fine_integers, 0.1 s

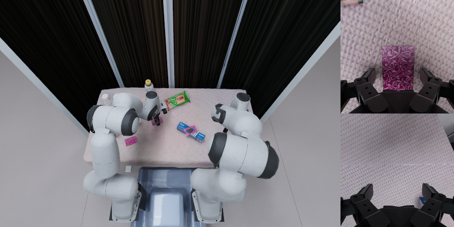R 397 -401 150, -1 0 -100, -85 53 1, 85. L 523 86 15, 1 -1 -100, -94 -34 -1, 77. Camera -160 -48 1256, 51 2 -86, 1 -100 -2
39743,-40102,15008,15183,-27377,-150,8461,52269,8613,1509,-25710,18037,-169,7708

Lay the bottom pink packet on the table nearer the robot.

39741,-40097,15011,15180,-27369,-150,8500,52271,8632,1454,-25722,18024,-83,7683
